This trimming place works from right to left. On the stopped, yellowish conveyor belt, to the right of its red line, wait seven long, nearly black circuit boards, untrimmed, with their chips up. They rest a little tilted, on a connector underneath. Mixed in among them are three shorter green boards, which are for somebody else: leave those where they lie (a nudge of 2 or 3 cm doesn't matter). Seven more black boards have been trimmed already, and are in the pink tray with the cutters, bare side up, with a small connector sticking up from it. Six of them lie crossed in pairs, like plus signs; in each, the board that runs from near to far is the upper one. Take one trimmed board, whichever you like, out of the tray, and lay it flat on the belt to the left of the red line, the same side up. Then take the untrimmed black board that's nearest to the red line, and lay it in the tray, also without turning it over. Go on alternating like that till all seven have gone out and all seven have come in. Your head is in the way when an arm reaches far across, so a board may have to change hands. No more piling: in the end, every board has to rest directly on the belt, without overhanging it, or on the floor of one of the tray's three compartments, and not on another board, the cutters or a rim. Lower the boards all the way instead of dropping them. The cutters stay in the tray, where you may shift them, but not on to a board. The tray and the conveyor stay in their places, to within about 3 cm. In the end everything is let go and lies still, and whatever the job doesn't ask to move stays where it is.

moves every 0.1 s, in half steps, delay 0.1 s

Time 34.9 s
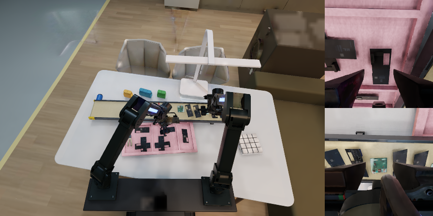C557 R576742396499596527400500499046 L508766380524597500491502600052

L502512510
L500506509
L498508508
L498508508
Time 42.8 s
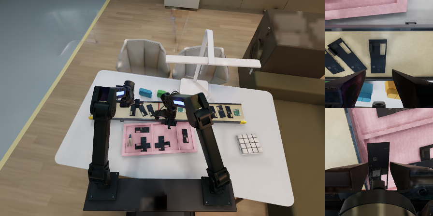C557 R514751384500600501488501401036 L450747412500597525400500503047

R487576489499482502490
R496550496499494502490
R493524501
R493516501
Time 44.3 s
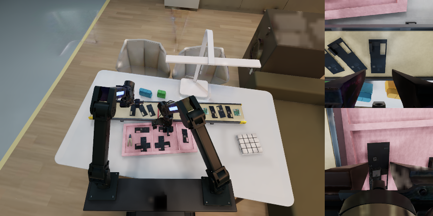C557 R511767382500600500502500400036 L450747412500597525400500503047

hold
hold
R501498498499500502514
R501498498499500502511
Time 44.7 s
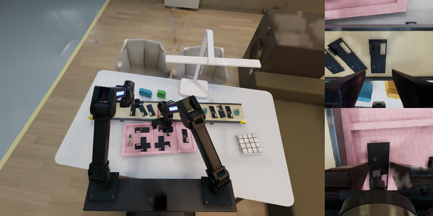C557 R510767382500600500501500400037 L450747412500597525400500503047

R500496500500500500508
R503496499
R503476499
R503456499
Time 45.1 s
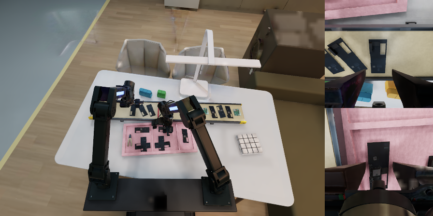C557 R510766382499600500501500400046 L450747412500597525400500503047

R525428508505518507500 L512502486498498499505
R548414515511536514500 L525504472496498500505
R573422532520556523500 L554510446492498498500
R588438544526568529500 L570516426489496499500
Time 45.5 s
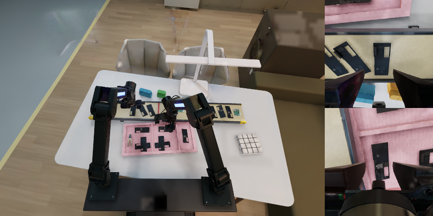C557 R516752384494600505487504401046 L454747408501597523400500503051

R590454545527574531500 L585518410487494500500
R586458547529576532500 L589518406487492500500
R584458551530576533500 L591518402487490500500
R586456552530574533500 L589518401486490502500
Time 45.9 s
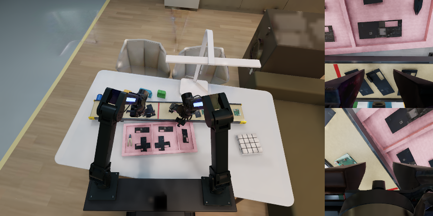C557 R533744390484596524448512416046 L468750394502599516400501503051

R588454553532574534500 L587518401486490502500
R588454553532576534500 L587518398484490501500
R587458550530572530500 L579516403484490501500
R583460548530570530500 L575516408486490502500
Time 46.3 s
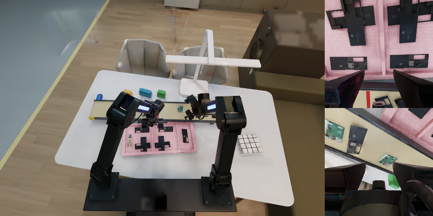C557 R550737397484586548413510452046 L487752376501600507400501500051

R561482535522550522500 L552518427487492503500
R541500525515534514500 L534516445489492504500
R520506514508518506500 L511510474494492504500
R510502507506508501500 L498506490496494503500
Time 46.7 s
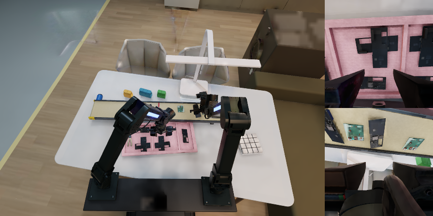C557 R562734403490577563401500484046 L500754362502600500400502497051

R506498505 L491506496
R505498503 L491506496
R505498503 L491506496
R505500503 L491506496
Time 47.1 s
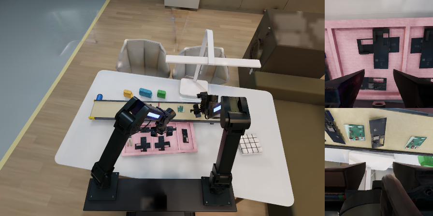C557 R562734403491576564401500486046 L501754362502600500400502496051

R503498504 L493506496
R504500502 L495504497
L496502498
hold
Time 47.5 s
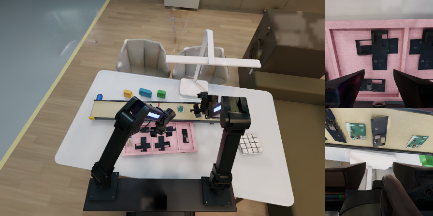C557 R563734404492575565401501487046 L500755361501600499400501495051

hold
L498524499501500503506
L500548500501500503506
L502560501
L508554506
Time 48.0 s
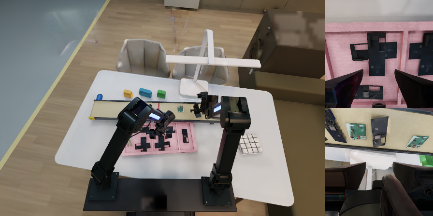C557 R563734404492575565401501487046 L498761360499600497400499495057

L509538509
L507524508
L507510508
L505504507
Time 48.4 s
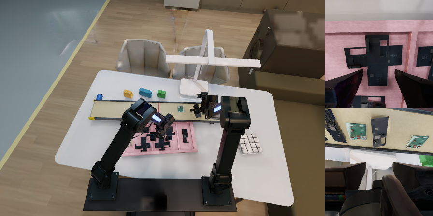C557 R563734404492575565401501487046 L499768360499600498400499495057

L504502504501500498465
L504502504501500498465
L503500504503500499477
L499500502502500501486
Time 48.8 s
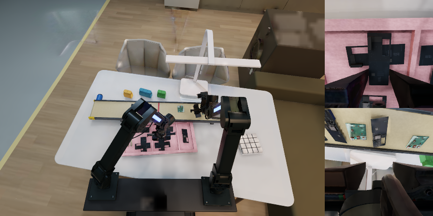C557 R563734404492575565401501487046 L500768361501600499400500495036

L499480502502500501486
L497460501500500500486
L472438529
L446428556501502498490
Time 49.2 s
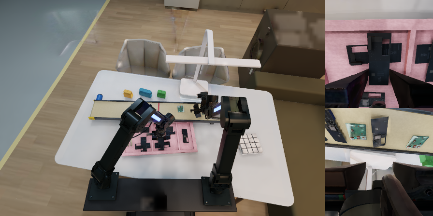C557 R563734404492575565401501487046 L499764361500600499400500495036

L413442582500504500490
L402456590500508500490
L397468594500510500490
L399468595500510500490
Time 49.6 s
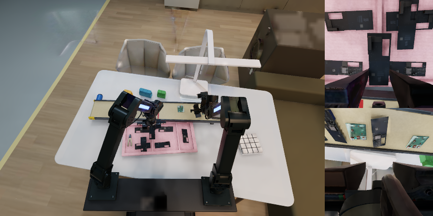C557 R563734404492575565401501487046 L482755376500600499400500494036

L401470596501510498490
L397476590498512499490
L397476590498512499490
L399474591498510499490
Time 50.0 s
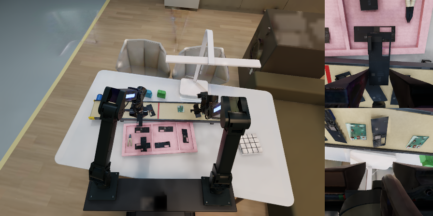C557 R563734404492575565401501487046 L462750396500600501400500497036

L400480589496510498490
L401488587496510498490
L427520562496510498490
L451544540496508498490
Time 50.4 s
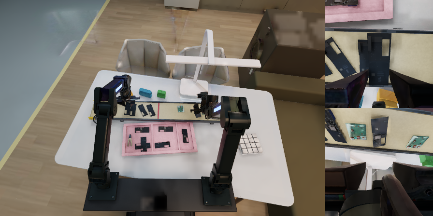C557 R563734404492575565401501487046 L441747414499600501400499500036

L486550515497506496490
L502542505497504496490
L508524506
L508518506
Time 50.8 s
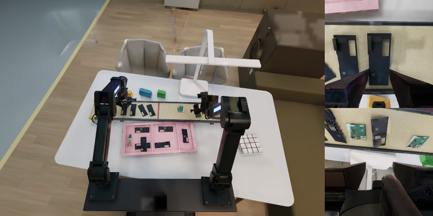C557 R563734404492575565401501487046 L436756417498600498400498501036

L508506506
L508502506504502496490
L508502506
L508502506
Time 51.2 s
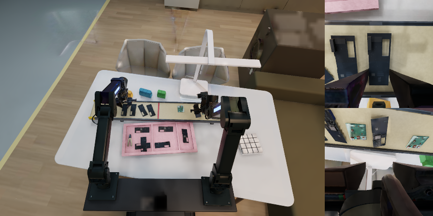C557 R563734404492575565401501487046 L436758417498600498400498502036

L508502506
L508502506
L508500506
L507500504
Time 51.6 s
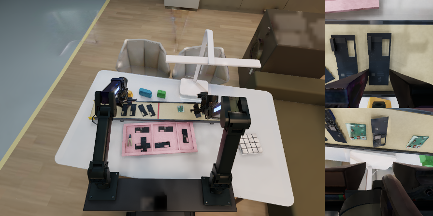C557 R563734404492575565401501487046 L437758417499600499400499502036

hold
hold
hold
R498522499 L503500499498502499514
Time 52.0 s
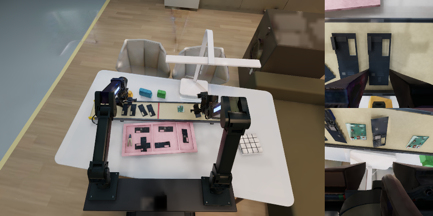C557 R563734404492575565401501487046 L437758418500600500400500502036

R498546499 L503500499498502499511
R498582499 L501498498498500499508
R499600502 L499498497
R500584504 L497478496
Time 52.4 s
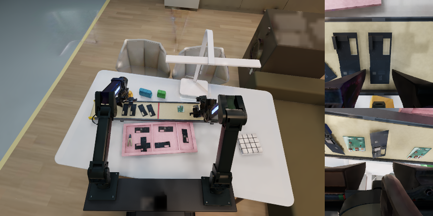C557 R563745403492576564401500487046 L438758418500600500400500503046

R501554512 L497458496
R502522519506500501500 L519448462504498502500
R501516512 L540448433508496502500
R500508509 L561470410514494503511
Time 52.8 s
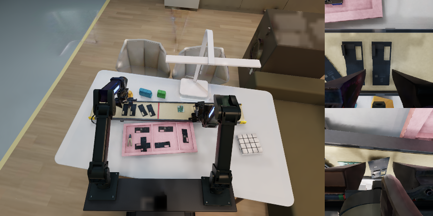C557 R563756402492576564401500487046 L440752411500600497400501503046

R500506504 L567492406520490501511
R500506500498500499475 L565506401520488501506
R501506498498500499475 L565506405520488501500
R501506498498502499486 L565504405520488501500
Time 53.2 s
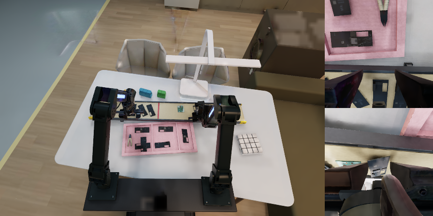C557 R562757404491575565401500486036 L453752388501600502400501500057

R501506498498502499487 L566504403520488501500
R502484496498500499487 L563506409520488501500
R500462496496500498487 L560504416518488500500
R470452474498474499490 L545500442515488501500
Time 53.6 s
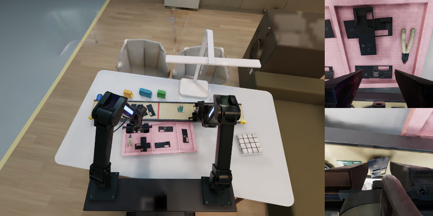C557 R563756403492576565401500487036 L466755366500600509400500496057

R439452456502446501490 L529498463513488500500
R410476435499422502490 L511494492511490501500
R400490432502412501490 L502492505508494502500
R396502426502410501490 L497492514508496502500
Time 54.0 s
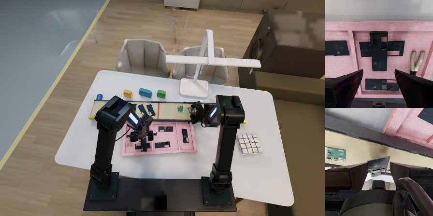C557 R553750396473577558410501457036 L472756357500599513400501492057

R397504424503410504490 L496492512506498501500
R397504424503408504490 L496492512505498503500
R400504423503408504490 L497492510
R400510423503410504490 L496494507
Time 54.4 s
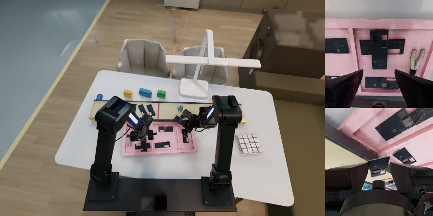C557 R536752383447578535445500416036 L472755358499599515400501492057

R402516422502410505490 L498496504
R420536436500426504490
R438552449499444506490
R467548472499470506490
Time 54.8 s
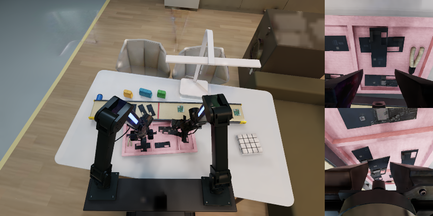C557 R520758371438578505492500400036 L471755359499599516400500491057

R482534487501486507490
R491518500503496508490
R490510502503498508490
R492502503
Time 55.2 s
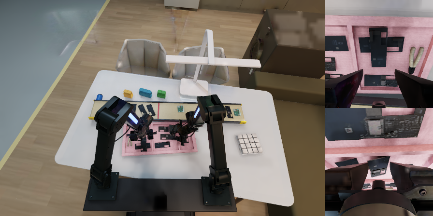C557 R518766368436577499501500400036 L471755359498599516400500491057

R495500502
hold
hold
R499498502500500500514 L502524501
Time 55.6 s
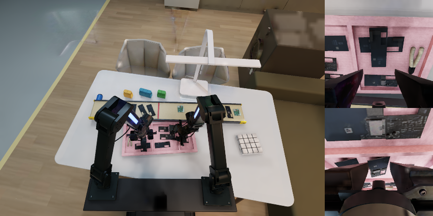C557 R517766368435576499501500400036 L471755359498599516400500491057

R499496502500500500512 L502548501
R498496499499500502508 L502560501
R496494498 L503558504
R497474496 L504542504
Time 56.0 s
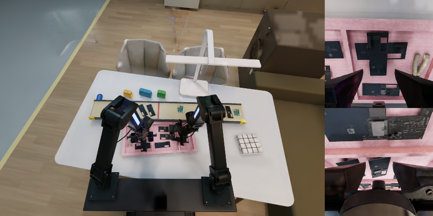C557 R517767369436577500501501400046 L471762358498599515400499491057

R499454497 L503530504
R532436516496520498500 L503514504
R566432528493538496500 L502508501
R606442548490560493506 L500504500501500498465
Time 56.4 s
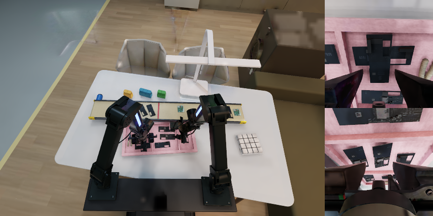C557 R520758371436577504495501400046 L472767359498599516400500491057

R624456557487570491506 L501504498501500498465
R630466558485574490500 L499504497500500500477
R631468561487574489500 L497504496498500499486
R630466562487574489500 L497482496498500499486
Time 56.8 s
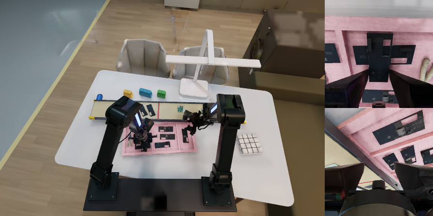C557 R543749382447581524454497411051 L472767360499599517400500491036

R631462569489576490500 L498460499498502499486
R632462568491576491500 L474438534
R633464566489576490500 L448430568500506500490
R627464563491572491500 L420444599499506502490
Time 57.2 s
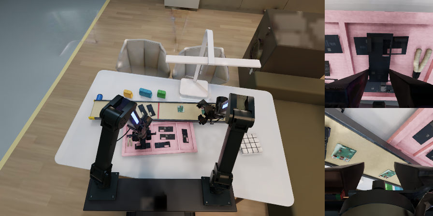C557 R568743394468587539419497442051 L469760363499599517400501491036

R621466558491570491500 L414458607497512501490
R592478539492554494500 L410470609497514501490
R567486527494540495500 L409474607497514501490
R533494514496522498500 L411476608496514500490
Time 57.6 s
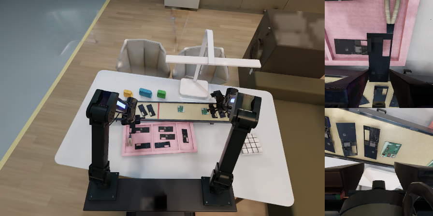C557 R586737403488589543404500473051 L454752383499598518400500492036

R516498508498512499500 L413474608496514498490
R507498504 L414478607496514498490
R507498504 L412484606496512498490
R506498505 L431514584496510498490
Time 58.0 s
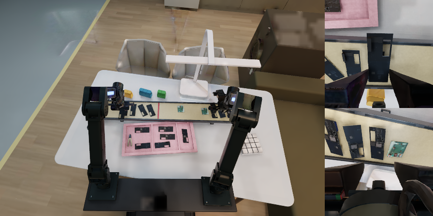C557 R589737404492591542402499482051 L433747409499598519400499498036

R506498505 L450542560495510497490
R505496507 L480554526495508497490
R504498504 L499548506497506496490
R503498504 L505530503
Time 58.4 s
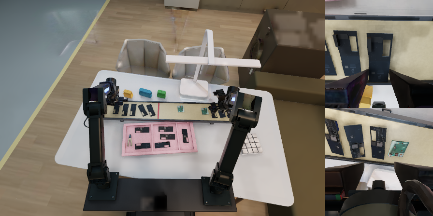C557 R590737404493590542402500483051 L423754418499599516400499501036

L507520508
L505510507
L505504507
L506502505
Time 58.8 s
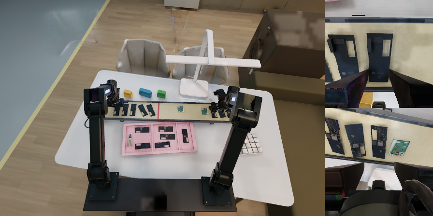C557 R590737404493590542401500483051 L423758418499599516400499502036

L506502505
L504502504
L504502504
L505502503
L504502502
hold
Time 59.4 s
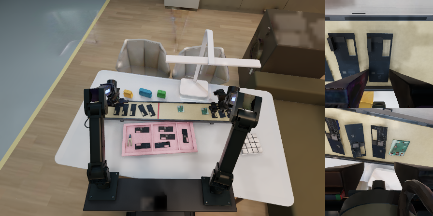C557 R590737404493590542401500483051 L424758419500599517400500502036

hold
hold
hold
R500522500 L501500498498500499514
R502542501 L501500498498500499511
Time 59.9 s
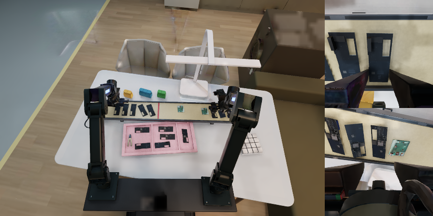C557 R590737405493590543401500483051 L424758419500599517400500503037

R501572498 L501500498498500499508
R501592498 L500498496
R500582496 L500480496
R499562493 L500460496
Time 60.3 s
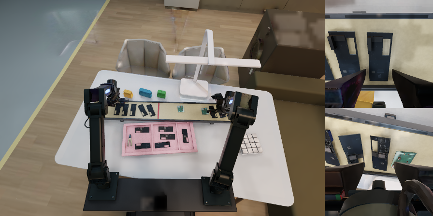C557 R590750405493590542401500483051 L424758419501599517400500503047

R501534498 L500440500
R500526496 L498428508
R498516495 L497450505
R498508495 L497474505
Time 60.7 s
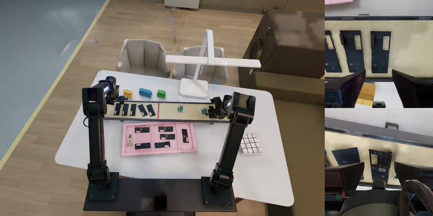C557 R591757405493590543401501483051 L424749418501599515400501503047

R499508493498498499470 L498490504
R497508492498498499470 L497490505
R497508492498500499482 L497490505
R498508490497500501487 L497490505
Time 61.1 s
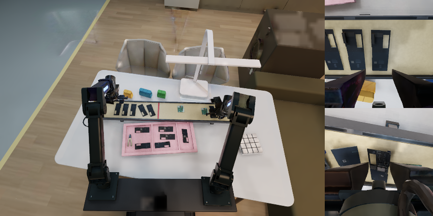C557 R591757406493590544401501483036 L424748418501599515400501503047

R498488490497500501487 L496492504
R498466490496500500487 L496492504
R468440484497488501490 L496494503
R439420483502476501490 L496496503
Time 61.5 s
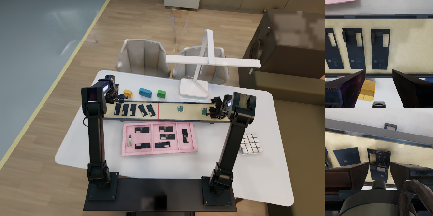C557 R590754404493591542401500483036 L424748419501599516400501503047

R392448471502460501490 L497498501
R365478462501450503490
R351502453499446502490
R355502459503446504490
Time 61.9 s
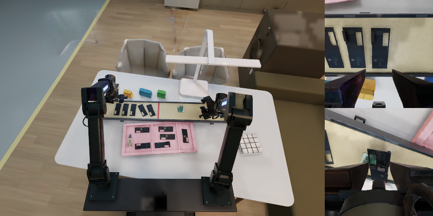C557 R571747397484591538408501460036 L424747419501599516400501503047

R358500463505446503490
R358500463505446503490
R356500462503446504490
R357500460503446504490
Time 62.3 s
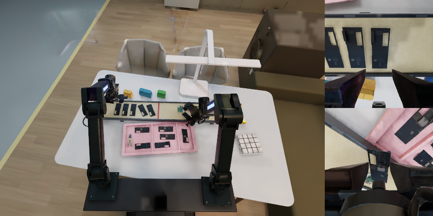C557 R545748389472591531427501431036 L424747419501599516400501503047

R357502456501446503490
R359506452501446503490
R357504456500448504490
R358502458500448504490
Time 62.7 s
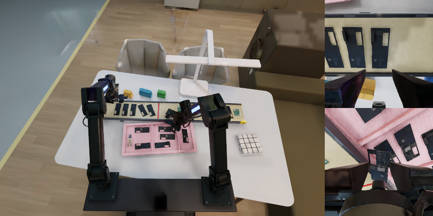C557 R522750382465591521451501413036 L424747419501599516400501503047

R356500457500448504490
R356502453500446504490
R359510452498448504490
R363520452498448504490
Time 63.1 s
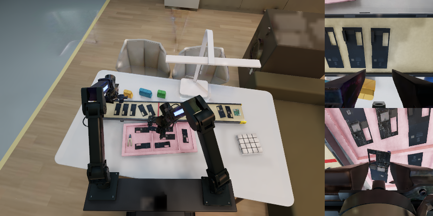C557 R492752373459591507486502401036 L424747419501599516400501503047

R401538462496462503490
R435552474496474503490
R471550490496488503490
R486536497498494504490
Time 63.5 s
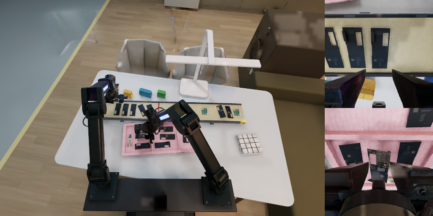C557 R475762367459591497508500400036 L424747419501599516400501503047

R487518503502498505490
R487508505502498505490
R489502504
R493500501
